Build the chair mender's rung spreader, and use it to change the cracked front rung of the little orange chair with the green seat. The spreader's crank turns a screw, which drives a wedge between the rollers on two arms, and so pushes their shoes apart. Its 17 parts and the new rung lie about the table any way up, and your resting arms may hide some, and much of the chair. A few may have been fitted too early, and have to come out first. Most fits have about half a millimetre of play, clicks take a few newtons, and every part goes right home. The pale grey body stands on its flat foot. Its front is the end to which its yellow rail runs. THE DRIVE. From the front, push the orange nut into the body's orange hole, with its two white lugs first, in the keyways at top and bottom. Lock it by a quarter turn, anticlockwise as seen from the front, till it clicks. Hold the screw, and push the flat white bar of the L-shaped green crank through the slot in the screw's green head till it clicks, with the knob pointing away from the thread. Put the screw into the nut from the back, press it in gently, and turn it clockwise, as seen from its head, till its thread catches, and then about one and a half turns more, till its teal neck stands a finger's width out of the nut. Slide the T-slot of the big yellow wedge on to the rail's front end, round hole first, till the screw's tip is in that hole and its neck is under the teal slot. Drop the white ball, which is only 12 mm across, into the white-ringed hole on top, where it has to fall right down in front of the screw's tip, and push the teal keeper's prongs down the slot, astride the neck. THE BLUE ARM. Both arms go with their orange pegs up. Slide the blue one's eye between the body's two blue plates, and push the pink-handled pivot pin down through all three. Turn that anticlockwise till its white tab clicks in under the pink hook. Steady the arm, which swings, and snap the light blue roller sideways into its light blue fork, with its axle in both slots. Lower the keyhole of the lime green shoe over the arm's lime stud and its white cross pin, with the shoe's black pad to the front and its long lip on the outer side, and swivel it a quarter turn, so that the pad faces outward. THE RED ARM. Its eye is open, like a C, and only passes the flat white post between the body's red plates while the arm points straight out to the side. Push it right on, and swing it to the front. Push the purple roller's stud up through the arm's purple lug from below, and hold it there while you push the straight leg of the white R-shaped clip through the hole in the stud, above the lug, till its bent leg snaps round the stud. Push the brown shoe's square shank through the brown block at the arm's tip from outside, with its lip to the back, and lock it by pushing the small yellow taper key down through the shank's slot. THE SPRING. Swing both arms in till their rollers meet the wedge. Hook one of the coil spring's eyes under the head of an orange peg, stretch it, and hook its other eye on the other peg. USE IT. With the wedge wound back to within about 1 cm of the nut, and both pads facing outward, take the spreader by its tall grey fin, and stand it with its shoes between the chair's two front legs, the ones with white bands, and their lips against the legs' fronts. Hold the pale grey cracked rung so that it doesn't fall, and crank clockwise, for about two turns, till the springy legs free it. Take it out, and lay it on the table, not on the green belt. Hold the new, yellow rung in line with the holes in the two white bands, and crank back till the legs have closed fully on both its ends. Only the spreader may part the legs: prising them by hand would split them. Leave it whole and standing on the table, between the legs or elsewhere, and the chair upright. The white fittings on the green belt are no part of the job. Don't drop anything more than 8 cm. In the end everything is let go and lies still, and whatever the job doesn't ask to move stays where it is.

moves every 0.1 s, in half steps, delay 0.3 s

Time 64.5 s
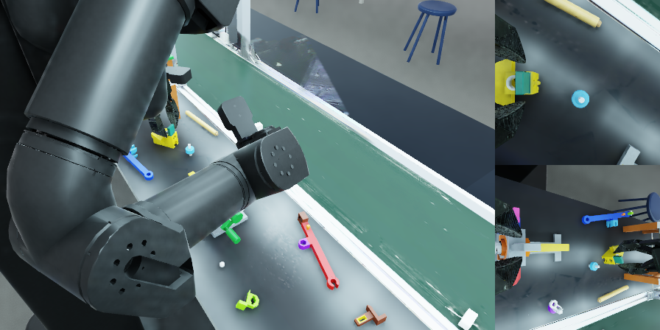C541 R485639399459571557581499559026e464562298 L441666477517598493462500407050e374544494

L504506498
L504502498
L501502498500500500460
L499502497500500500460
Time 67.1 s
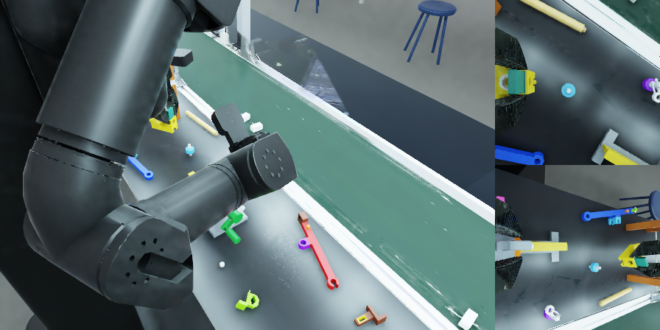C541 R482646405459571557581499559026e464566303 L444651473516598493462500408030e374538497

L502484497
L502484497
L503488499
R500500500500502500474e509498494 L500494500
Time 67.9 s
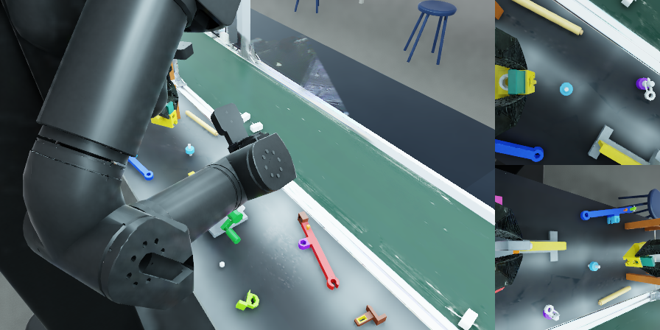C541 R481646405459571558581499558015e464566303 L445646472516598493462500408030e374536498

R503500499500500500489
hold
hold
hold
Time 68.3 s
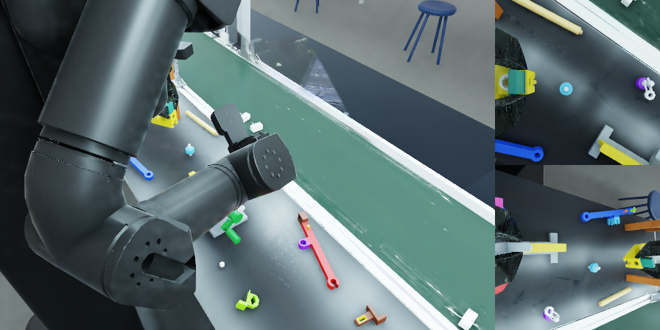C541 R481646405459571558581500559012e464566302 L445646472517598493462500408030e375535498

hold
R502488501 L538508479491528485490
R502478501 L574516460483556472490
R510474499502510501490 L581522460483568472490
R518474498504518501490 L590522458485568471490
R526484493503524499490 L602518464489560473490
R528488490502526501490 L609516469493554478490
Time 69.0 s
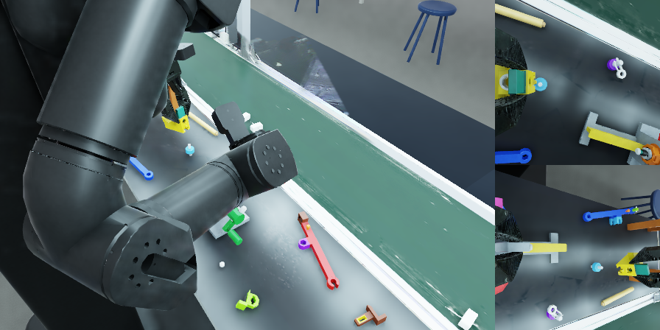C541 R482645404460572557582500557012e464565301 L455648466526594479438500421030e378535501

R528490490503526502490 L617510474497550479490
R530490491503526502490 L621506477500548481490
R530490491503528502490e481478490 L620504471506546487490
R532490492504528501490e484478487 L618500465509544489490
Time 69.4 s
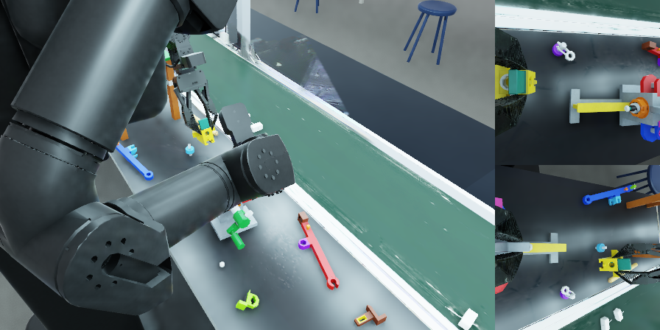C541 R489644401470572563590500543012e459561300 L475651457527587459411507456030e384550497

R531490489503526499490 L612500449515540495490
R531492489502526501490 L603508446525538502490e629562460
R532488492504528501490 L571528422538522518490e630566430
R533488493504528501490e489482491 L537550412554504531490
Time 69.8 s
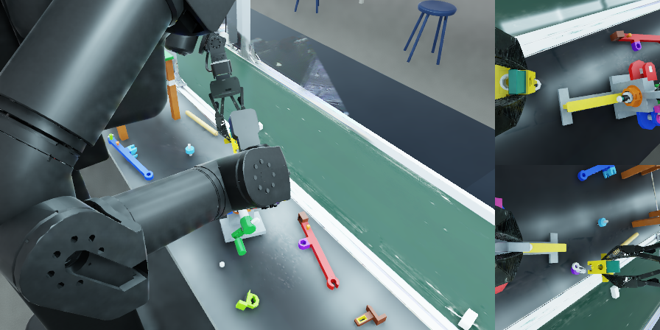C541 R495644399482572567596499527012e455558298 L494652451520587454402514484030e401565494

R533492490503526499490e500482486 L512530424530502520490
R528494490503522499490 L505506463507504504490
R513502499504514501490 L500504514
R506512506504506501490e514502493 L498504506
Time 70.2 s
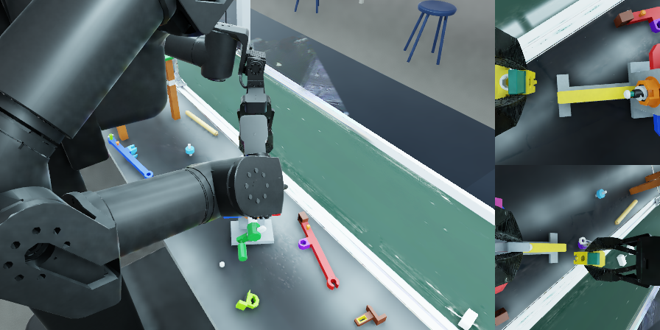C541 R503644394498572570600499504012e450554299 L508659436501598480400501502030e428578480

R500510507e526504486 L498504503
R499504509 L499502504
R500500500500500500490 L500500500
R500500500500500500490
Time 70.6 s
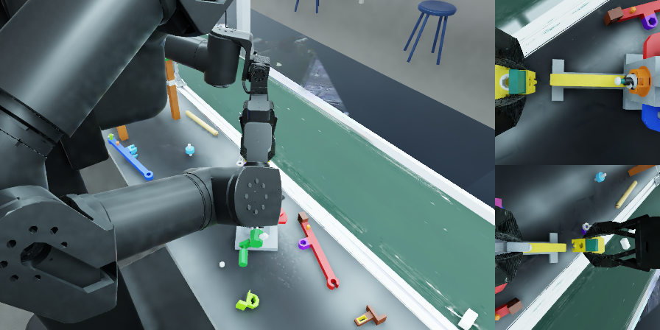C541 R506646392504572569600499495012e450553298 L508659434500598482400500503030e431579477

R499492504
R499490504
R499492504
R499492504
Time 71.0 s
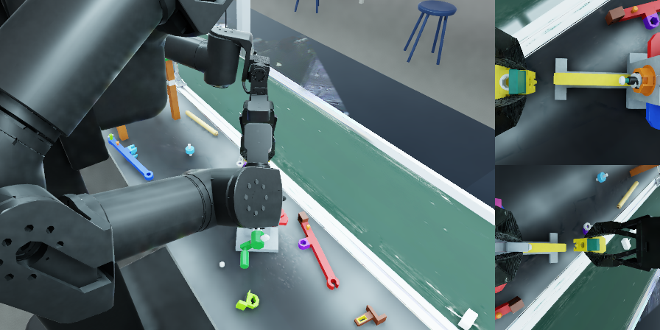C541 R507646392504572569600499496012e450553298 L508659434500598483400500503030e431579477

R498492506
R500492507
R500494507 L502500494
R500496507 L503500485498502499490
R500498507 L503500481
R499500504e523496484 L504500483497502501490
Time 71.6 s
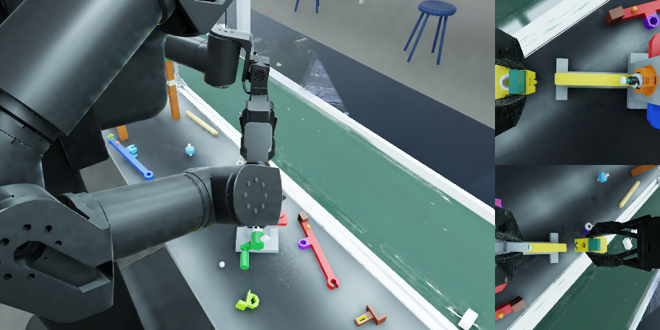C541 R506646391504572569600499496012e450553297 L508659434500598483400500503030e431579477

Re525496480 L502500487
R497502501 L500500488
R499502502 L503500488498502499490
R499504502 L503500488
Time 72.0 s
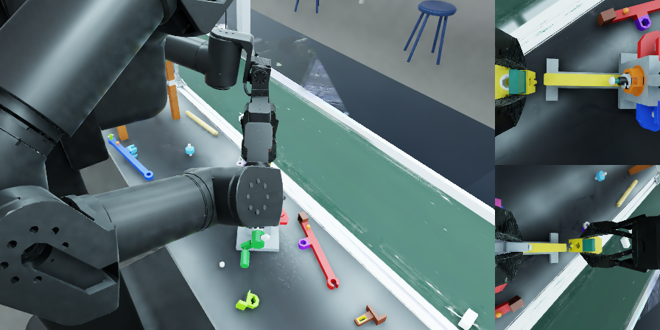C541 R507645392504572570600499495012e451553296 L509659431500598481400500504030e432580476

L502500494
L501500496
hold
hold
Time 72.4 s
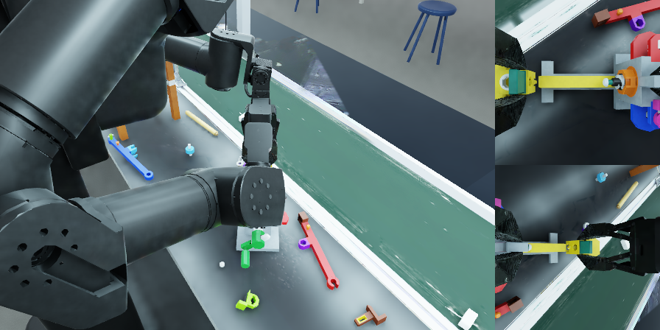C541 R507645392504572570600499496012e453552295 L509659429500598481400501505030e433580475

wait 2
L499500494
L498500489
L499500487
L498500484
L498500484
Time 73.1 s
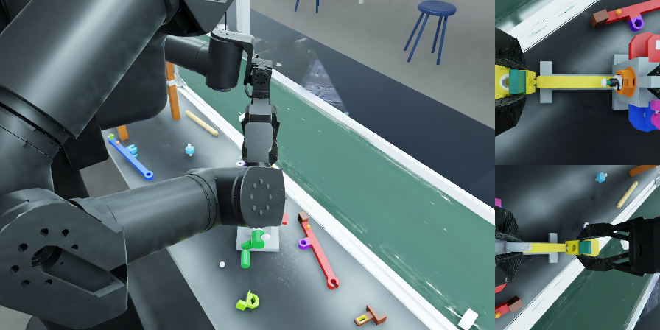C541 R507646392504572570600499496012e453552295 L509659429500598481400501505030e433580475

L497500486
L498500484
L498500484
L498500484
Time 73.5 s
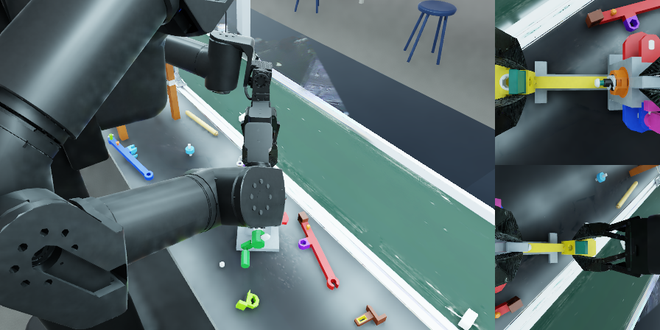C541 R507646392504572570600499496012e453552295 L509659426500598481400501505030e433580473

L498500484
L498500484
L497500486
L497500486
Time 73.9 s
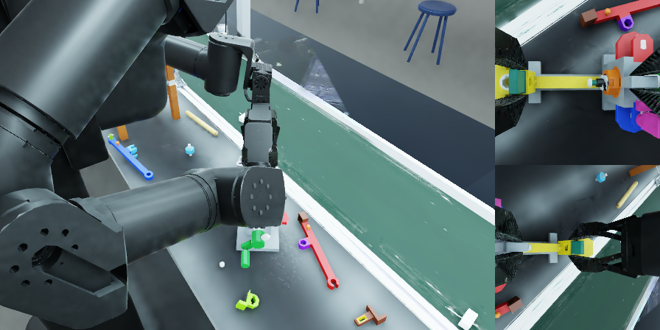C541 R507646392504572570600499496012e453552295 L509659424500598481400501505030e434581472

L498500484
L498500484
L497500486
L498500484
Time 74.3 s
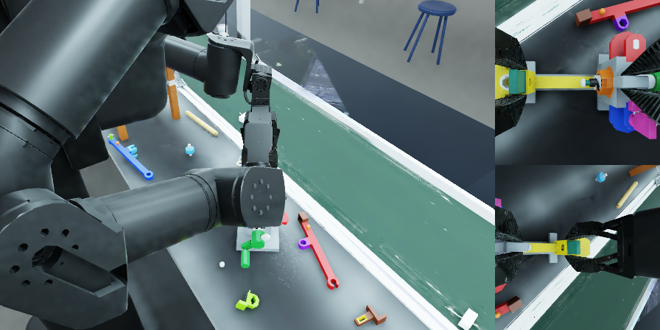C541 R507646392504572570600499496012e453552295 L509659421500598481400501505030e434581470

L498500484e508498503
L498500484e508498503
L497500483
L498500484
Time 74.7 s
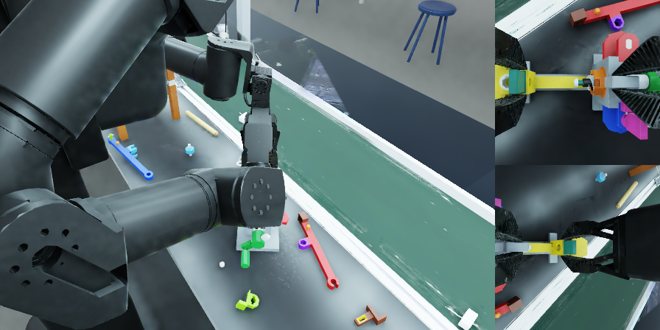C541 R507646392504572570600499496012e453552295 L509659419500598481400501504030e435582469

L498500492
L498500496
hold
hold
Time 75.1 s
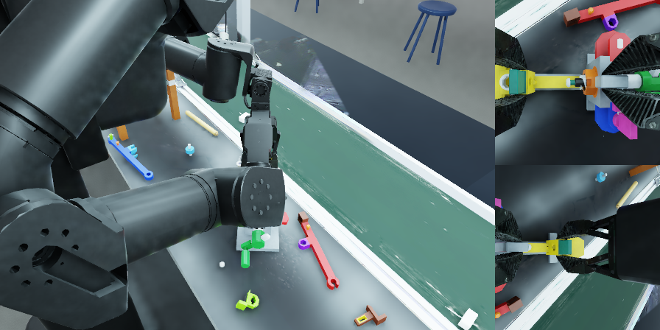C541 R507646392504572570600499496012e453552295 L509659416500598481400501505030e436582469

L499500497498500499514
L499500497497500501513
L498500499499500502511
L502500504500500500505
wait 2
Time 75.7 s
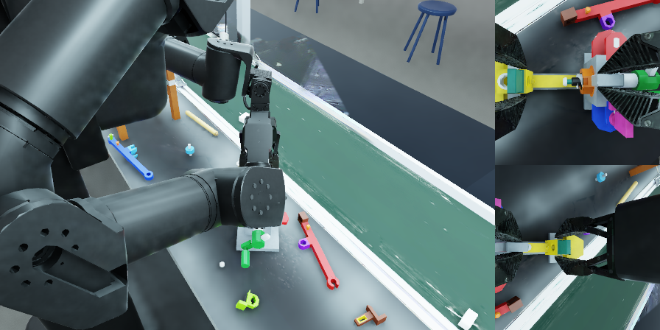C541 R507646392504572570600499496012e453552295 L508659415500598480400501505038e436582469

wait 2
L498490499488500500500
L498480496477500502500
L500474500473498501500
L502474497471500500500
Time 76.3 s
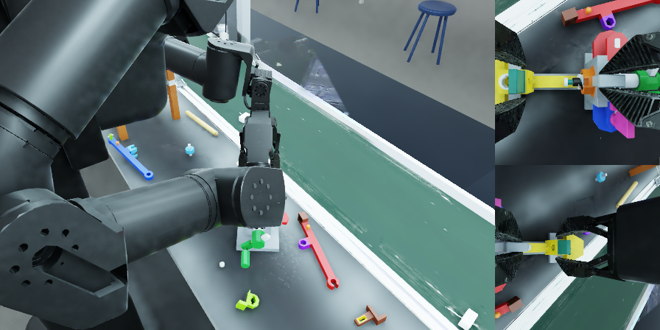C541 R507646392504572570600499496012e453552295 L509659415500598478400501505041e436582469

L499476497471500500500
L501476498474498500500
L499488502486498500500
hold
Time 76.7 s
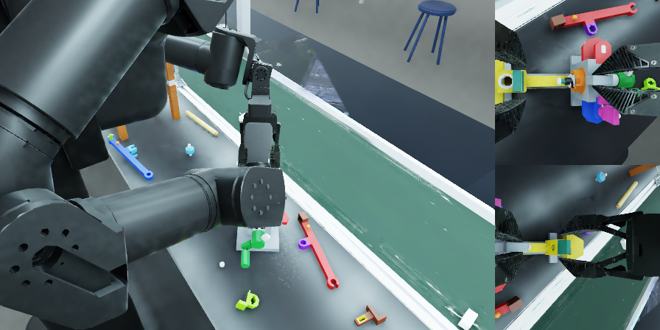C541 R507646392504572570600499496012e453552295 L508654414499591459400501506041e432581474

L498502496499500502460
L498500496499500502460
L498500496500500500467
L499500497500500500475
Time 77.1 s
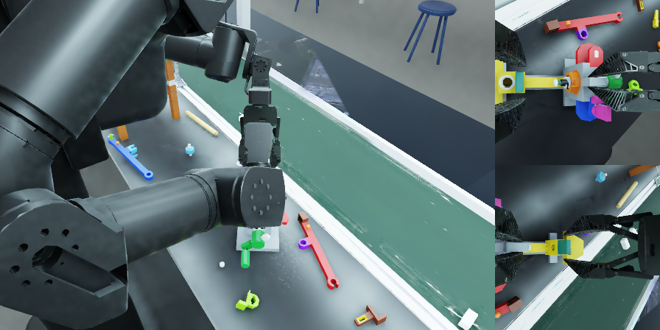C541 R507646392504572570600499496012e453552295 L509651414499587451400502505037e430580476

L499500497500502500475
L498500499500502500475
hold
hold
hold
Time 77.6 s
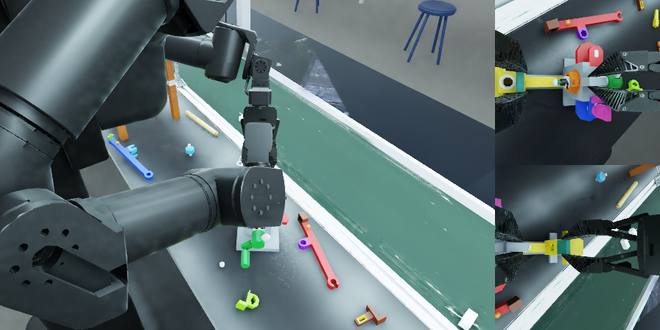C541 R507646392504572570600499496012e453552295 L509651414499587451400501505025e430580475

hold
L499500494
L500500488
L500500486
L500500486
L498500484
L498500484
L498500484
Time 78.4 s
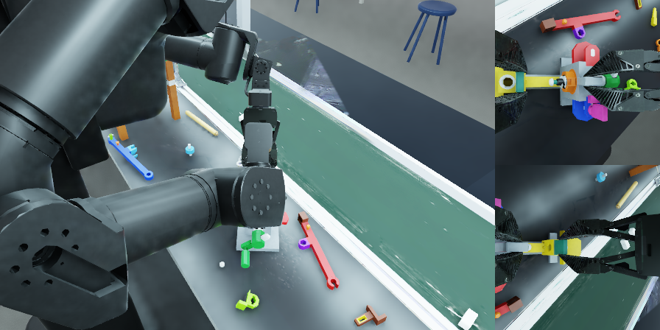C541 R507646392504572570600499496012e453552295 L508651412498587451400501506025e430580475

L498500484
L499500483
L499500483
L499500483
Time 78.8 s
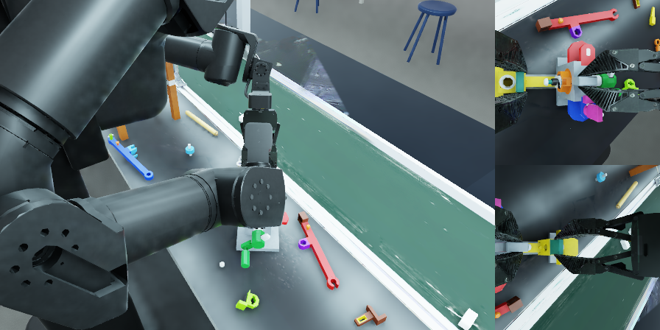C541 R507646392504572570600499496012e453552295 L508652410498587452400501506025e431581474

L498500484
L498500484
L498500484
L498500484
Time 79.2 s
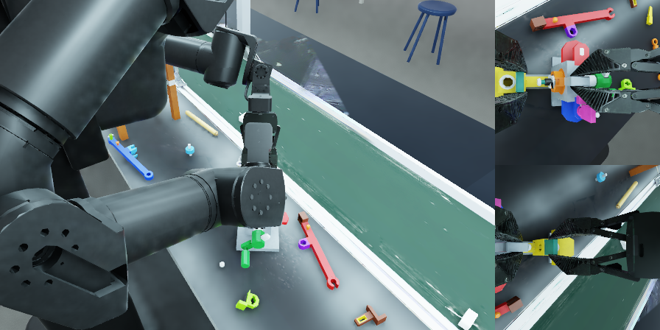C541 R507646392504572570600499496012e453552295 L508651407498587452400501506025e431581472

L499498483
L499498483
L498498484
L499494490
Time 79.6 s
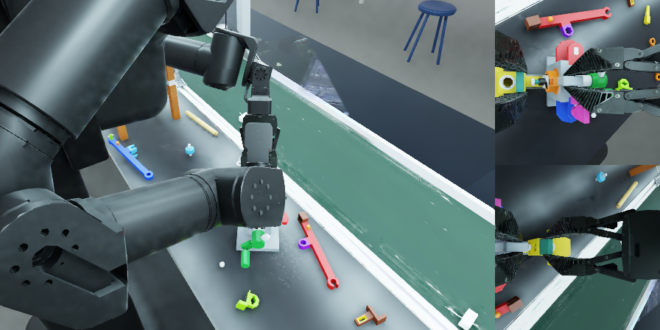C541 R507646392504572570600499496012e453552295 L508651405498587452400501506025e432582471

L499488494
L501488496e505496511
L499488494e505496511
L501488496
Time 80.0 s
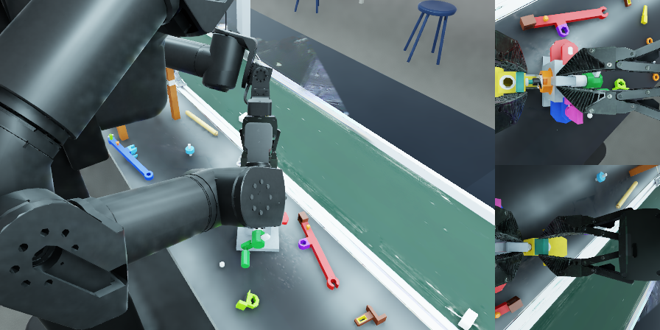C541 R507646392504572570600499496012e453552295 L508651403498587452400501505025e432582470

L499492490
L499496487
L499498483
L501498484
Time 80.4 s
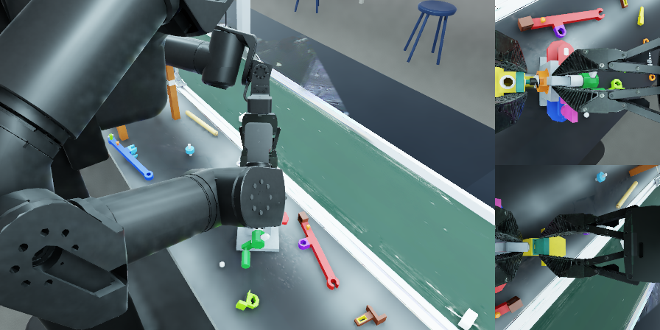C541 R507646392504572570600499496012e453552295 L508649402498587451400501505025e433582471

L499500490
hold
hold
hold
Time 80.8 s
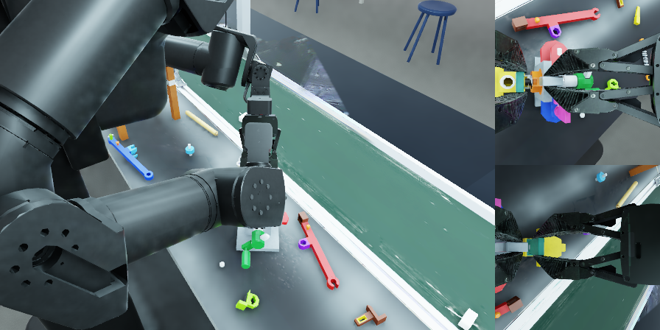C541 R507646392504572570600499496012e453552295 L508648399498587451400501506025e433582470

L498490499
L500480500
R499496502 L500472500
R499492504 L502472504
R499492504501500498514 L500476519
R501494503503500499510e512494489 L495480533
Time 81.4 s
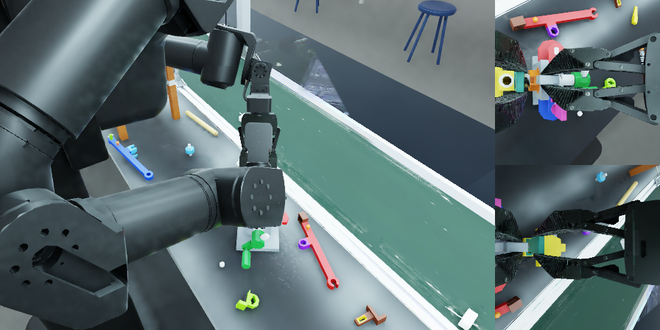C541 R507645392504572570600499496012e453552295 L507646399498587451400501506025e433582470

R498476482502500501508e505474477 L491486547
R495470453 L489488550
R486468438493500503507 L485492552
R478476431491500506506 L483492551
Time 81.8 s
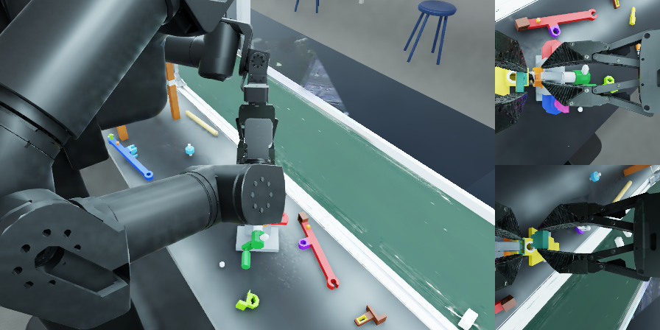C541 R507643393504570571600499495020e453551294 L506642402498587451400501506025e431581473

R465506434487502508505 L484492547
R457532438485506509500 L489492543
R456538447487506508500 L490492534
R456546450489508505500 L490492534
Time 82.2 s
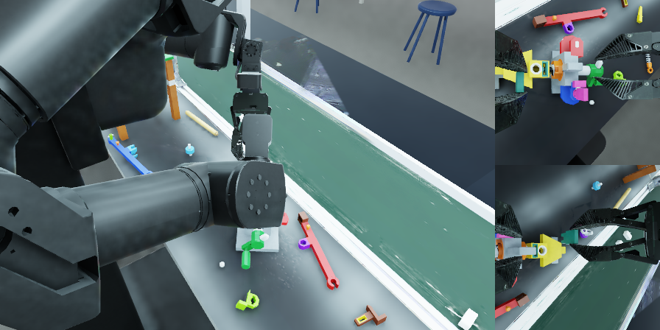C541 R504636384503572570600501495025e451542290 L502640412498587451400501506025e426579479

R458552448489508502500 L489492536
R456550450491508503500 L490494537
R460550452493508500500 L496496521
R463554451493508500500e501492496 L500498507
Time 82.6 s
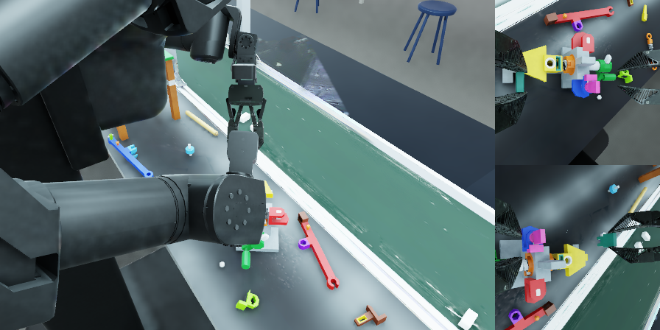C541 R498643375504576565600503491026e447536289 L500639418498587451400501506026e422577483

R463552454493506500500e506494494
R475534469
R479530474494502501500
R485530476
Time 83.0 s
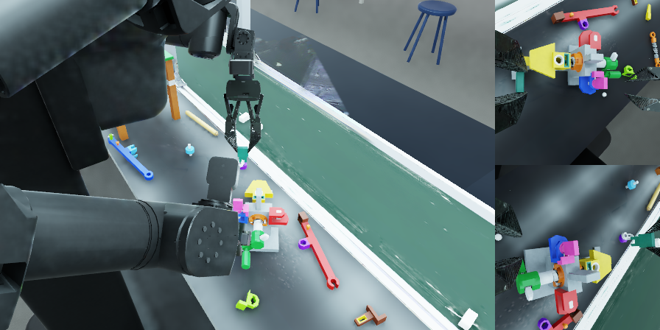C541 R491652367509578562599501485026e445535290 L498639422498587451400501506026e420575485

R484530477496504499500
R487526480
R487522484e512504493
R491520485e515502491
